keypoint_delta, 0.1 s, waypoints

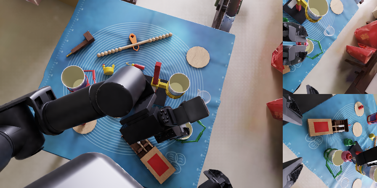R 154 837 -33, -29 81 50, 85 -2 53, 82. L 121 760 128, 47 87 18, 34 1 -94, 8. Camera 941, 0 96 28, 100 0 0

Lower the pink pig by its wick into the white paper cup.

R499499499501501500501501501 L515509495496502506501502490
